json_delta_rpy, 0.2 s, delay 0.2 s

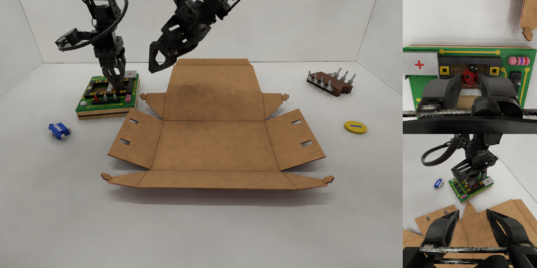R 410 88 132, 28 64 -72, 92 -39 1, 67. L 480 224 49, 0 0 -100, -98 -18 0, 23. Camera -110 -3 320, 80 2 -60, 2 -100 -1

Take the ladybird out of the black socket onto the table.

{"left": {"position": {"x": 2.7, "y": 4.0, "z": 18.9}, "rotation": {"roll": -0.2, "pitch": -0.2, "yaw": 0.0}, "grip": 0.13}}
